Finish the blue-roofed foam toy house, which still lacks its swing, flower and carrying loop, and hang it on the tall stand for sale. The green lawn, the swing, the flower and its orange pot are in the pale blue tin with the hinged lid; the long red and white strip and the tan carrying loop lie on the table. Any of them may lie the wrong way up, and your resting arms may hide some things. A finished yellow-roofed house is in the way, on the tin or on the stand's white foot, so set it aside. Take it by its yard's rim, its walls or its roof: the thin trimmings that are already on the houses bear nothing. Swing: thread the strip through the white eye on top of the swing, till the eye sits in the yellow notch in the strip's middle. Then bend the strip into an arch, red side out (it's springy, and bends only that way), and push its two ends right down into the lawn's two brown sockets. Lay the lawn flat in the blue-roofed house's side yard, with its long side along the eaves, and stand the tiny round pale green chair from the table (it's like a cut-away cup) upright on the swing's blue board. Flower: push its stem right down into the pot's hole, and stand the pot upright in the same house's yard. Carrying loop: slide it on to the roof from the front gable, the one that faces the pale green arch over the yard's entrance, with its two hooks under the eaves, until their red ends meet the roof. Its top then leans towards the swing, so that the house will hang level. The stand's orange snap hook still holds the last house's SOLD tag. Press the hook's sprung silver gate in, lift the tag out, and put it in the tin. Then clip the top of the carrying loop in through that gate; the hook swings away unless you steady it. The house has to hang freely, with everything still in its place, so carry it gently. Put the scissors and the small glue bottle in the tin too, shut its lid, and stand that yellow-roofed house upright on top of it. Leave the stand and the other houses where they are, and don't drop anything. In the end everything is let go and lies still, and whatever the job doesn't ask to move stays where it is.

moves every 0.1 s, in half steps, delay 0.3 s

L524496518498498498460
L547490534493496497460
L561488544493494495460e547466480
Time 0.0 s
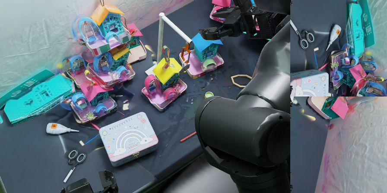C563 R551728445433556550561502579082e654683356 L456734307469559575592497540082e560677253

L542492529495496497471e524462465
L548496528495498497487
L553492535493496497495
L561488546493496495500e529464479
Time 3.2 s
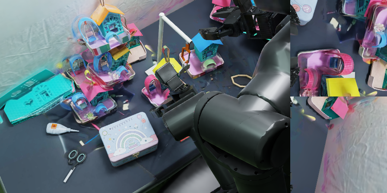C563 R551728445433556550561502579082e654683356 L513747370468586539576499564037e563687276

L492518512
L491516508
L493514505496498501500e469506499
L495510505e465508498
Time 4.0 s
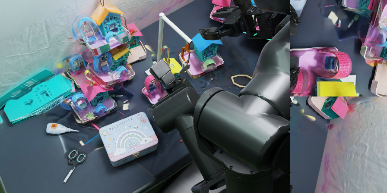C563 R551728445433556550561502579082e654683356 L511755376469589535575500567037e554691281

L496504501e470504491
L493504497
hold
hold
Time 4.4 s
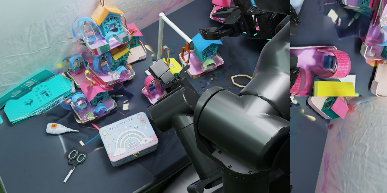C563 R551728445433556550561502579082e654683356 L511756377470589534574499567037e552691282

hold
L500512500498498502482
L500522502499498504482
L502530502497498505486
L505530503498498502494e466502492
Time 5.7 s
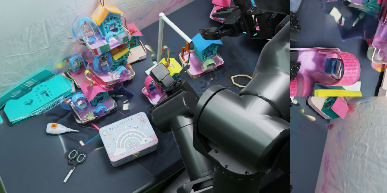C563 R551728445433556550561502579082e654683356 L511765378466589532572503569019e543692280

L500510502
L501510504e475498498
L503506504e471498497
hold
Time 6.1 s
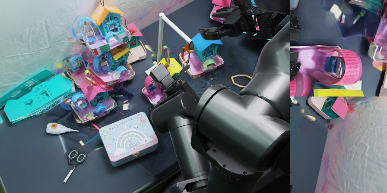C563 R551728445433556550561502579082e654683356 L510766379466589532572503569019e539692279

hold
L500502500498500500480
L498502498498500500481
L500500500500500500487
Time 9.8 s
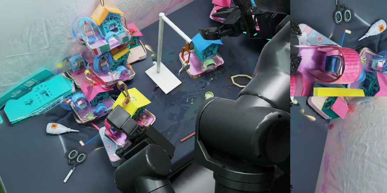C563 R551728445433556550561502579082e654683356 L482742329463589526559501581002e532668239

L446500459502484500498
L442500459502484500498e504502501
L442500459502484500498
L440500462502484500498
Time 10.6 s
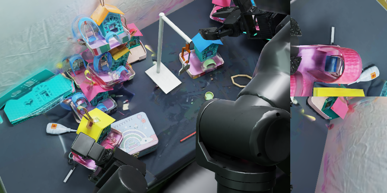C563 R551728445433556550561502579082e654683356 L461743311459589517541501591002e532665237

L437510479502486502498
L437512487504488499498
L434518493504488499498
L434520495502490502498
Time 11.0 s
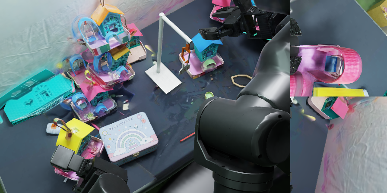C563 R551728445433556550561502579082e654683356 L449745304457589512531502595002e528666238

L438524503502492502498
L434526504502490500498
L434526506504490499498
L432524508504492501498
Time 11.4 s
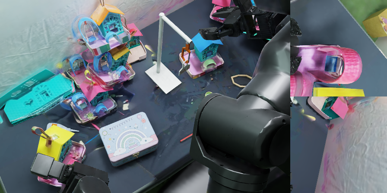C563 R551728445433556550561502579082e654683356 L437749301456589509523502597002e521668242

L432526506502492500498
L432526506502492500498
L436526507502492502498
L446524507502492502498
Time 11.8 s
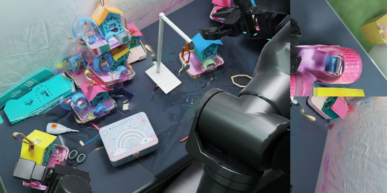C563 R551728445433556550561502579082e654683356 L424755300455589506517502599002e513670249

L457522510504494499498
L463516511
L477508508
L487510508502498502498e497510517
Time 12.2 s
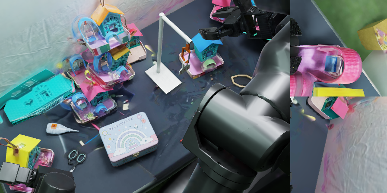C563 R551728445433556550561502579082e654683356 L413761299455589503511502599002e505672256

L493516507e501512516
L498518511
L495514509
L497512509
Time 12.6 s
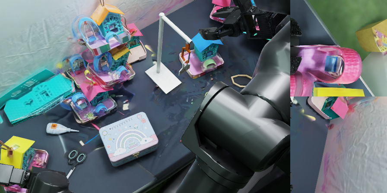C563 R551728445433556550561502579082e654683356 L409764299455589503509502600002e502672260

L499508508
L499508508
L498510511
L499510508
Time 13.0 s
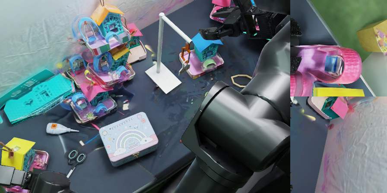C563 R551728445433556550561502579082e654683356 L408767299455589503509502600002e502673262

L500506510
L501506508
L503506508
L503504508
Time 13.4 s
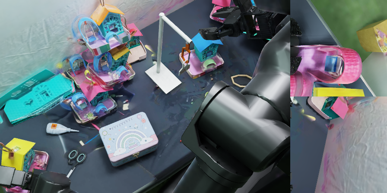C563 R551728445433556550561502579082e654683356 L408768299454589503509501600002e501674262

L505504507
L505504507
L505504507
L505504507
L505504507
L505504507502500498516
L505504507502500498516
L505504507502500500513
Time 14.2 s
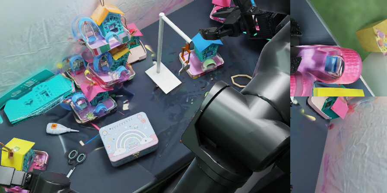C563 R551728445433556550561502579082e654683356 L407768299454589503509501600002e501674263

L501502506502500500506
L501502506
L501502506
L503502506
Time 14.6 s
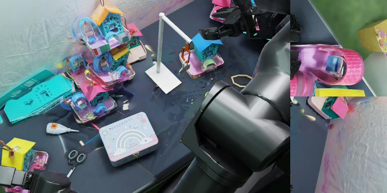C563 R551728445433556550561502579082e654683356 L408769300454589503509501600016e501674263

L503502506
L508478501
L513454494
L509438482
L509438482
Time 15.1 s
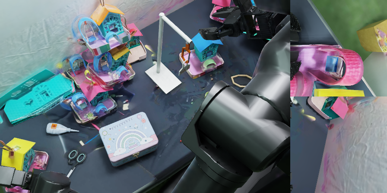C563 R551728445433556550561502579082e654683356 L408768300455589504509500600017e502674262

L506462489
L501486494
hold
hold
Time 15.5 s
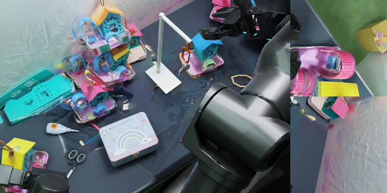C563 R551728445433556550561502579082e654683356 L411758298455589504509500600017e504672257

hold
hold
hold
hold
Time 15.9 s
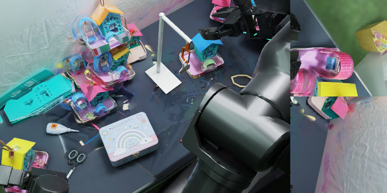C563 R551728445433556550561502579082e654683356 L411757298455589504509500600017e505671255

L529494501505510507519
L557490502511518514519
L563496499508518513515
L566496496508518513506
L568488504513522516500
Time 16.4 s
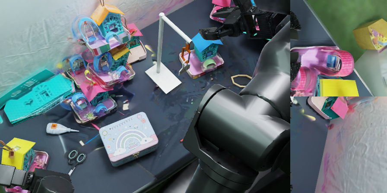C563 R551728445433556550561502579082e654683356 L413755298451587508513498599025e508671252

L565496499510518512500
L565496499510518512500
L568488504513522516500
L565494501510518510500
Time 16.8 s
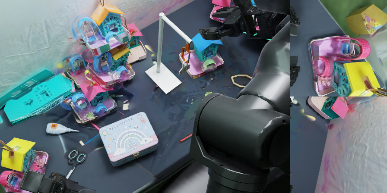C563 R551728445433556550561502579082e654683356 L426754298444580520526494596035e524667241

L565496501508518511500
L568488506511522516500
L567496502510518512500e565482489
L570500506510518510500e562486495
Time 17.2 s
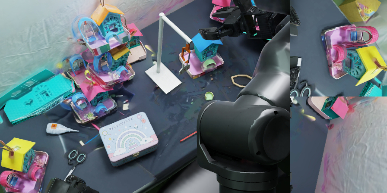C563 R551728445433556550561502579082e654683356 L438752299440573533539490592035e537663235

L570494514513522514500
L563500511510518510500
L563508513510518510500
L570504526513522516500
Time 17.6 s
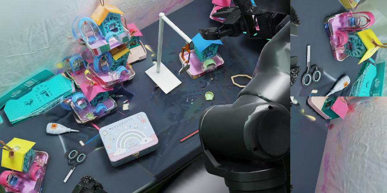C563 R551728445433556550561502579082e654683356 L449749300437563546552489585035e548659233

L563510521510518510500
L561514526510518510500
L563510534513522516500
L560516530510520510500
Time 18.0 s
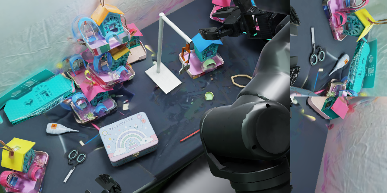C563 R551728445433556550561502579082e654683356 L461749303438552559563489577035e556659234

L558514530510520510500
L563510538513522516500
L558514532510518512500
L557514533510518512500e487530520
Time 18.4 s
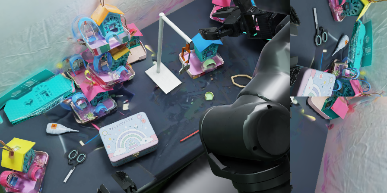C563 R551728445433556550561502579082e654683356 L472751308442542570574491567035e560662238

L557508535513520514500e479532522
L559514534510522510500
L534508522505514505500
L527506518505510505500
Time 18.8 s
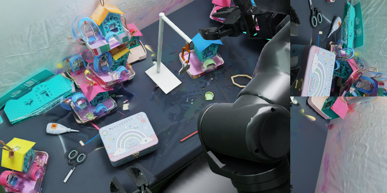C563 R551728445433556550561502579082e654683356 L483752313447530579582495557035e560668242

L529504517505512507500
L532506519505512505500e480518514
L525504516505510505500e477514508
L520504513503506504500
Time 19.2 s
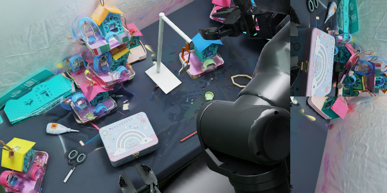C563 R551728445433556550561502579082e654683356 L490754317452524584587497550035e558672246

L514504512503504504500
L512502508503504504500
L514502510502506502500
L516502511502506502500e482506501
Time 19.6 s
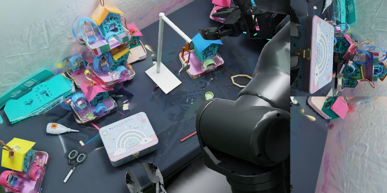C563 R551728445433556550561502579082e654683356 L494754319456520587589499545035e556675249

L516502509502506502500e480506503
L511502506500506502500
L507500505
L505500503
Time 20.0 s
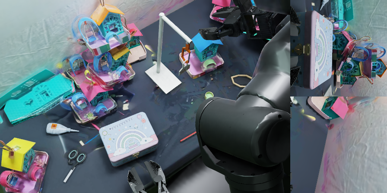C563 R551728445433556550561502579082e654683356 L496755320457518589590500544035e554677250

L505500503
L505500503
L505500503
L505500503
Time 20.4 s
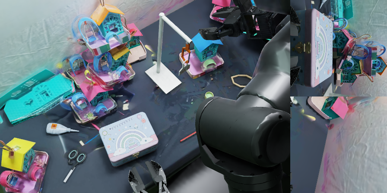C563 R551728445433556550561502579082e654683356 L497755321458518589590501543035e553677250

L505500503
L505500503
L505500503
L505500503
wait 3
L495502515
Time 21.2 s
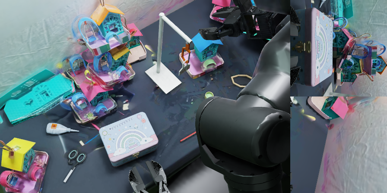C563 R551728445433556550561502579082e654683356 L497755321459518589591501542035e553677251

L489502528
L486500527
L485502519
L487504517
L487502517e482506503
L488500512502498500500e482504501
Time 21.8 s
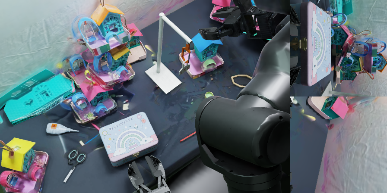C563 R551728445433556550561502579082e654683356 L496756326460518590591500540035e552678251

L491500508
L493502507
L493502507
L494502509
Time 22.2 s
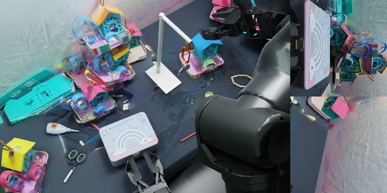C563 R551728445433556550561502579082e654683356 L494756328460517590591500541035e550679252

L492502510
L493502505
L492500501
L495502497e491498495
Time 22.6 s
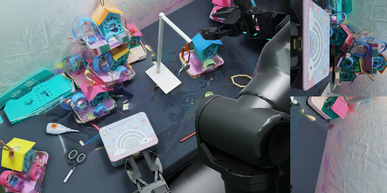C563 R551728445433556550561502579082e654683356 L494756330460517590592500540035e549679252

L495502497498498500494
L495500497498500500494
L494500499500498500488
L495500497500498500488
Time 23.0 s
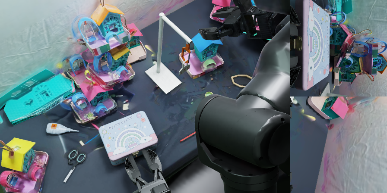C563 R551728445433556550561502579082e654683356 L494756331460517590591500540034e549679252

L496500499500498500488
L498500498500498500488
L498500498500498500488
L496500499500498500490
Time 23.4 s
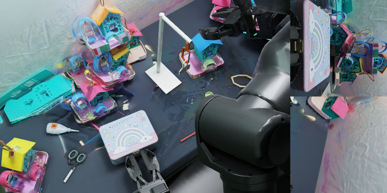C563 R551728445433556550561502579082e654683356 L493756331460517590592500540023e548679252

L496500499500498500491
L496500499500498500494
L498500498500498500494
L498500498500498500504
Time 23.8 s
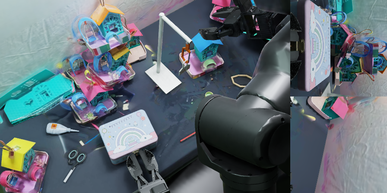C563 R551728445433556550561502579082e654683356 L493756331461517590592500540017e548679252

hold
L496500499
L496500499
hold
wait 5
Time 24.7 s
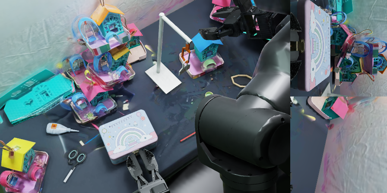C563 R551728445433556550561502579082e654683356 L493756331460517590592500540017e548679252

hold
L498486500489500496500
L498472502478500492500
L504462499474502490500
L508462501474502488500
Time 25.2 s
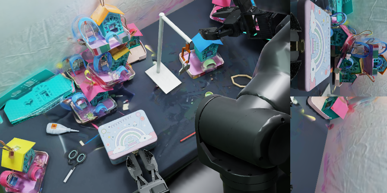C563 R551728445433556550561502579082e654683356 L493756331459519589591500541017e548677250

L505462505474502488500
L503462508474504488500
L502464510474504488500
L500464510474502488500
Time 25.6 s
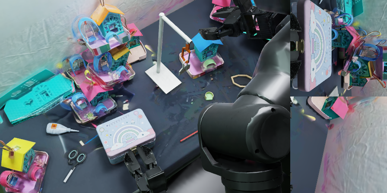C563 R551728445433556550561502579082e654683356 L492750332461538584591501542017e546662235

L501476508487502494500e487472486
L503490504e504492497
L504500499500502498524
L504500501500502498524
